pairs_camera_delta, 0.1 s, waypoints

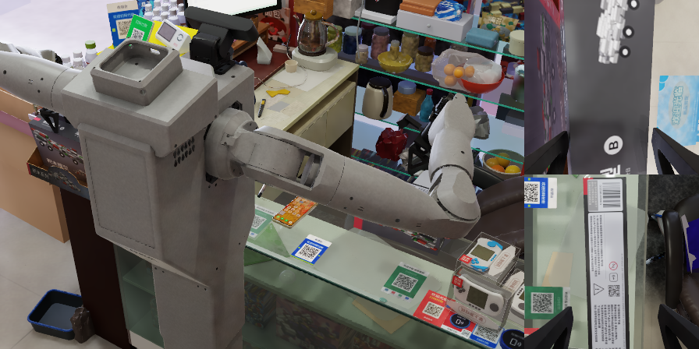R 447 -45 2095, -33 64 70, 52 -50 69, 67. L -658 -157 2380, 12 95 30, -51 32 -80, 65. Base. Head 0 55. Camera 1466, 0 -82 -58

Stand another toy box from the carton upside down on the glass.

R: position x=+0 y=+0 z=+0 rotation rx=+0.0 ry=-0.2 rz=+0.2 grip=+1 | L: position x=+1 y=-2 z=+0 rotation rx=+3.2 ry=+0.8 rz=-2.1 grip=+12 | base forward=+0 left=+0 turn_left=+0.0
